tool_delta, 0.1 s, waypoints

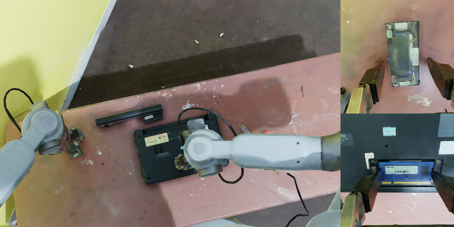R 69 1203 143, 0 100 0, 97 0 23, 67. L -303 1227 199, 1 100 0, 90 -1 43, 53. Camera 1238, 0 97 24, 100 0 0

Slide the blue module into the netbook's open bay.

R499500500500501501489 L499499501500500501499
